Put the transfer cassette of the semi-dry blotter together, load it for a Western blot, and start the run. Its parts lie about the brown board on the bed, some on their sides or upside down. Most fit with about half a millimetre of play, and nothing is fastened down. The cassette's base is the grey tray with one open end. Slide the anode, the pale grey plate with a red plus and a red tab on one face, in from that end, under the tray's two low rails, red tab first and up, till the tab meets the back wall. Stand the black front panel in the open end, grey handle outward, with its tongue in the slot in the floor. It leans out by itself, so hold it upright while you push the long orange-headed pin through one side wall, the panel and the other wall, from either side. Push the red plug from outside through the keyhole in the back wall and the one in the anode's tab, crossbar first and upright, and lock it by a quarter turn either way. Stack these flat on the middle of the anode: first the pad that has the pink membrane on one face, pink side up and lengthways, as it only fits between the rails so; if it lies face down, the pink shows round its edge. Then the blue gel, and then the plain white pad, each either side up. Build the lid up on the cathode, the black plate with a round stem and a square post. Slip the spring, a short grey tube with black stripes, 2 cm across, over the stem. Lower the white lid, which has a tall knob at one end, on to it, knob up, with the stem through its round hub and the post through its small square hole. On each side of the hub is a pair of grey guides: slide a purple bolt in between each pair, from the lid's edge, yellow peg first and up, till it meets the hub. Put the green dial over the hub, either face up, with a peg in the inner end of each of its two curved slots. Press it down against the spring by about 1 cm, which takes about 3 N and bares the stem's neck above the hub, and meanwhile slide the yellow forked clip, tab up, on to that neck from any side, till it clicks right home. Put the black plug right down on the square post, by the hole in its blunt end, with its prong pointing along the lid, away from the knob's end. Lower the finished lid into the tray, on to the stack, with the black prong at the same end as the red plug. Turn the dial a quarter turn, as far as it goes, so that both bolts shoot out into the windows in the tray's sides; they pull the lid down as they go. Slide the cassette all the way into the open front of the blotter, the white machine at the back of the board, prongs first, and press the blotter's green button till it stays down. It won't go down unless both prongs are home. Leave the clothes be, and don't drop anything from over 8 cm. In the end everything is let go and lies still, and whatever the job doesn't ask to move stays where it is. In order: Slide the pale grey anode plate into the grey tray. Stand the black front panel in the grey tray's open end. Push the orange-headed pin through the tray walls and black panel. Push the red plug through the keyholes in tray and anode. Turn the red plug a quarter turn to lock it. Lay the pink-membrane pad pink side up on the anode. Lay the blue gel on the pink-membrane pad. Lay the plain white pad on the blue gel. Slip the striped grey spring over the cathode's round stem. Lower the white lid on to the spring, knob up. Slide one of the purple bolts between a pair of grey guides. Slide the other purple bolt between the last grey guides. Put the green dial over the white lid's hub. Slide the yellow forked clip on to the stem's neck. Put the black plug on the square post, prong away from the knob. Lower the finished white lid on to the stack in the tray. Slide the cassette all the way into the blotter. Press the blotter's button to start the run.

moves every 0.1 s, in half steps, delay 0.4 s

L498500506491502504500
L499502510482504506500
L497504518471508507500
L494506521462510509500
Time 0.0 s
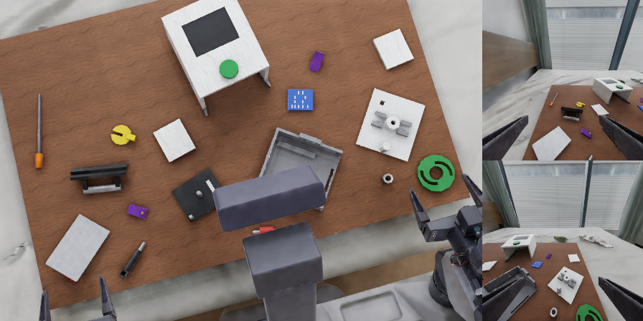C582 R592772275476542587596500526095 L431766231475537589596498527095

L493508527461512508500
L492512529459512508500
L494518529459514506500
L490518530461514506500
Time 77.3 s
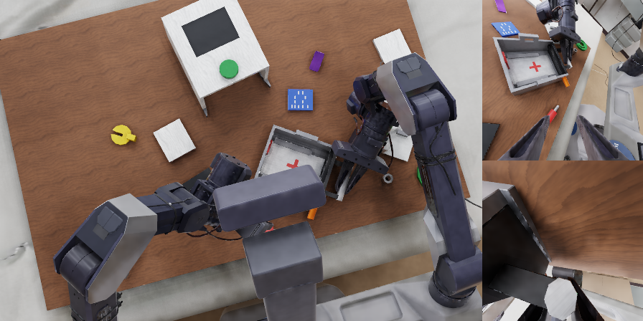C582 R556821276460548422591525468015 L514797260557582494559454433037

L482518474517532515500
L492530475516532517500
L500538477516532517500
L513550481516532517500
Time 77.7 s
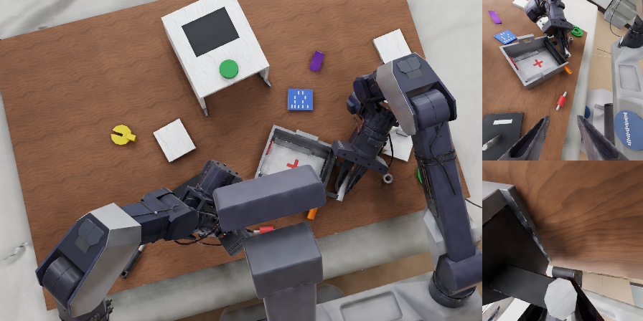C582 R556821276460548422591525468015 L505796257546589497546474415037

L521560483516532517500
L528560487513528514500
L526554486507522512500
L523544490506516510500
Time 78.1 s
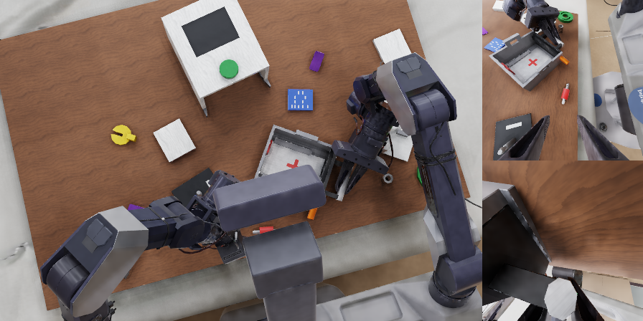C582 R556821276460548422591525468015 L504801255537593501532489406037

L520534493504514507500
L512522493503510505500
L510518492501506504500
L510516494501506504500
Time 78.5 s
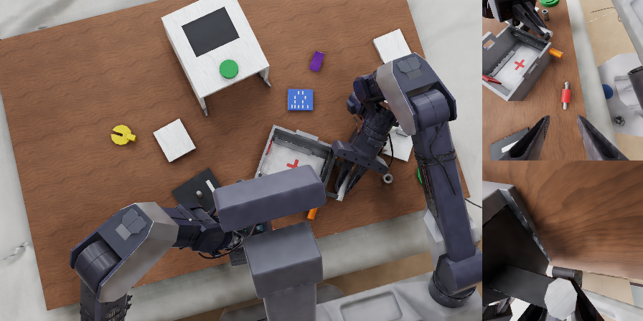C582 R556821276460548422591525468015 L509812255529595506515501401037

L510518492501508504500
L510518494501508504500
L510516494501506502500
L510516494503506503500
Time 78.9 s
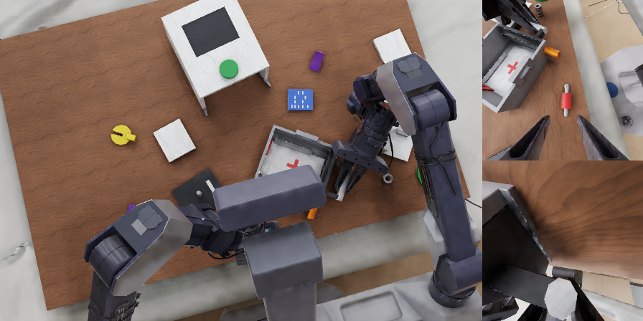C582 R556821276460548422591525468015 L511815255528596507512504401037

L506514491501506504500
L503510488499506504500
L500504492
L498502491
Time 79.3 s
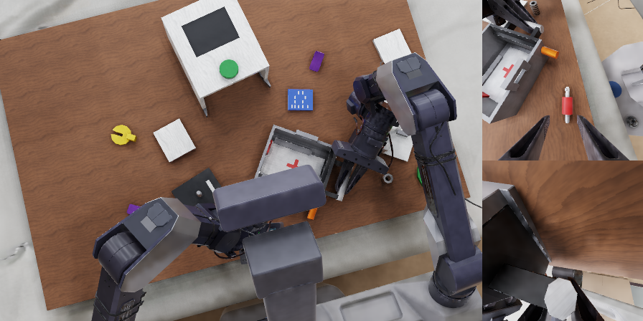C582 R556821276460548422591525468015 L513817256527596508509506401037

L498502491
L498502491
L500502494
L499502496
